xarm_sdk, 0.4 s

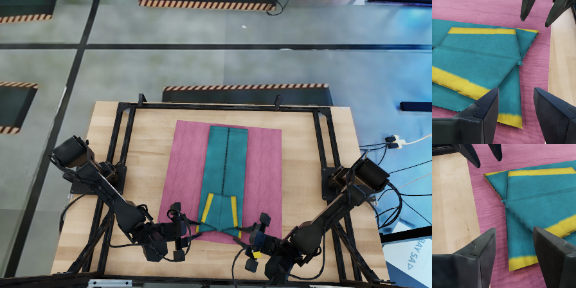R -214 -50 136, 30 81 -51, 94 -34 1, 29. L -199 85 138, 15 -85 -51, -99 -16 -3, 28. Camera -304 27 1034, 43 0 -90, 2 -100 0
right.set_servo_cartesian([-213.7, -50.3, 135.8, 178.5, -59.3, 71.4])
right.set_gripper_position(312)
left.set_servo_cartesian([-199.1, 85.4, 138.4, -177.1, -59.2, -83.5])
left.set_gripper_position(299)

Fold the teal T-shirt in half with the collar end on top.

right.set_servo_cartesian([-213.0, -49.9, 126.3, 178.1, -58.8, 72.7])
right.set_gripper_position(303)
left.set_servo_cartesian([-200.1, 82.8, 129.3, -176.8, -59.2, -84.0])
left.set_gripper_position(294)
